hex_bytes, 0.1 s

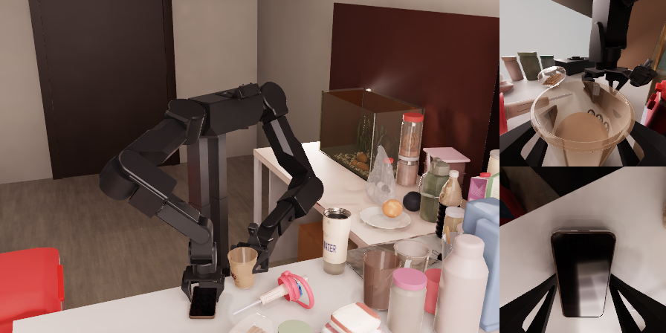R -133 883 1302, -1 100 8, 100 1 0, 75. L -25 830 1383, -41 1 -91, -91 0 41, 80. Base. Camera 896, 0 34 94, 100 0 0

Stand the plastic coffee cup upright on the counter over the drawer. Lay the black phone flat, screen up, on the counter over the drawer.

8008008008008008004E67F87FF8058008008003EB800800800
